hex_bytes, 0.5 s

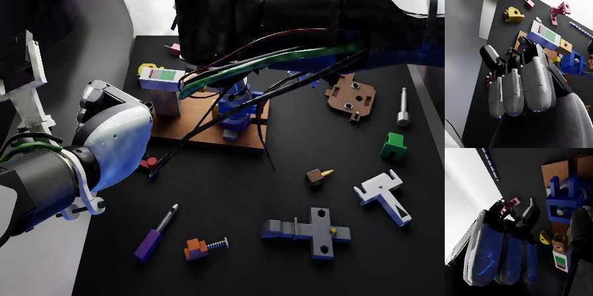R 21 362 356, -25 97 4, -13 0 -99, 40, tips 40 104 68, 43 39 74, 23 74 4, 38 72 -9, 49 71 -26. L -205 359 298, -64 61 46, 76 41 51, 48, tips 33 -109 76, 34 -35 78, 17 -76 7, 31 -76 -4, 42 -80 -24. Camera 463, -2 83 56, 100 3 0

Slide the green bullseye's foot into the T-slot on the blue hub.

A197647A770690459BA5B8017F17FE80180D7FD8008008008008008008008008008008008008008008006C1800800800800800800800800800800800800800800800
